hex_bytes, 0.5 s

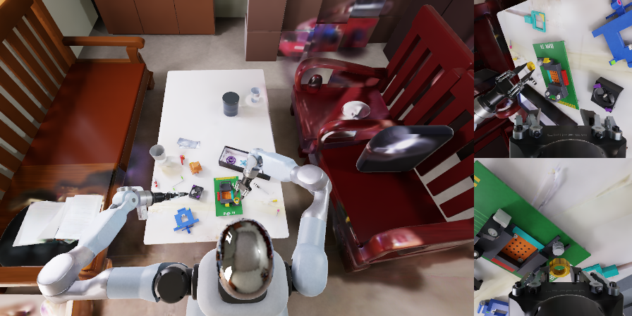R 28 1301 548, -32 86 -39, 76 -1 -65, 31. L -249 1172 516, 71 60 38, -69 69 19, 62. Camera 1383, 2 85 53, 100 -2 0

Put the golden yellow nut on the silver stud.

83E7E086B7DE8057B1FFF800800800800800800655
